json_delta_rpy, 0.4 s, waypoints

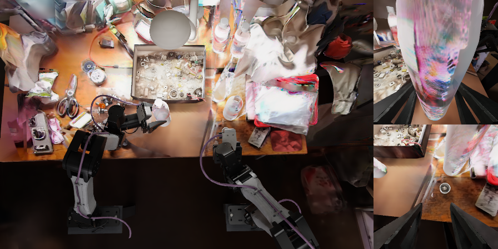R 276 -199 80, 67 9 -74, 8 -100 -4, 51. L 394 45 82, 25 -96 -14, -96 -27 8, 61. Camera 83 -57 1254, 22 0 -97, -2 -100 0

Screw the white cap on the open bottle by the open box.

{"right": {"position": {"x": 25.8, "y": -17.0, "z": -6.8}, "rotation": {"roll": -1.6, "pitch": -6.2, "yaw": -4.8}, "grip": 0.58}, "left": {"position": {"x": -16.6, "y": -9.7, "z": -1.7}, "rotation": {"roll": -0.2, "pitch": -3.7, "yaw": -5.1}, "grip": 0.23}}
